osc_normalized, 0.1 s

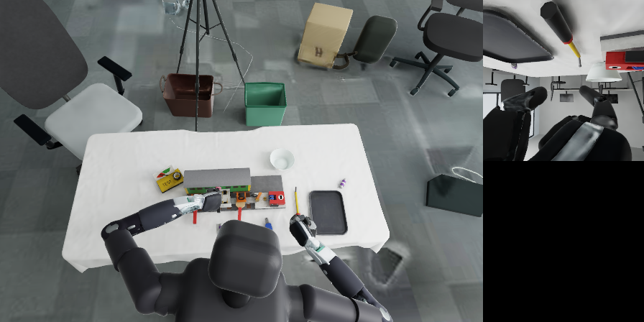R 314 -251 100, 86 -20 -47, 22 97 0, 40, tips 17 11 127, 21 80 147, 6 39 86, -11 34 83, -29 33 81. L 363 129 114, 59 8 -80, 5 -100 -6, 17, tips -35 14 128, -32 65 144, -11 34 85, 6 36 82, 22 39 80. Camera -10 -12 1197, 46 2 -89, 7 -100 2

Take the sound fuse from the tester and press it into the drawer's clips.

[0.000, 0.000, 0.000, 0.000, 0.000, 0.000, 0.12, 0.000, 0.000, 0.000, 0.000, 0.000, 0.000, 0.000, 0.000, 0.000, 0.000, 0.000, 0.000, 0.000, 0.000, 0.000, 0.002, -0.003, -0.013, 0.011, 0.008, -0.019, 1.00, 0.000, 0.000, 0.000, 0.000, 0.000, 0.000, 0.000, 0.000, 0.000, 0.000, 0.000, 0.000, 0.000, 0.000, 0.000]
